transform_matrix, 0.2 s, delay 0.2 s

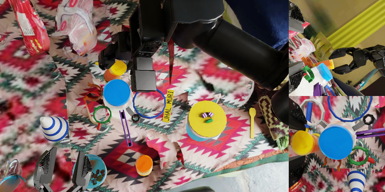R 505 2 195, 14 33 -93, 10 93 34, 51. L 301 172 195, 92 -37 12, -23 -76 -60, 61. Camera 158 6 865, 34 -8 -94, -23 -97 0
right matrix: -0.985 0.100 0.142 0.505 0.142 0.934 0.328 0.002 -0.099 0.343 -0.934 0.195; gripper: 0.051
left matrix: -0.315 -0.225 0.922 0.301 -0.530 -0.764 -0.367 0.172 0.788 -0.604 0.121 0.195; gripper: 0.061

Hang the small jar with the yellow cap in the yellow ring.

right matrix: -0.989 0.110 0.100 0.509 0.130 0.966 0.224 0.011 -0.072 0.235 -0.969 0.195; gripper: 0.009
left matrix: -0.315 -0.226 0.922 0.302 -0.529 -0.765 -0.368 0.172 0.788 -0.604 0.121 0.194; gripper: 0.062
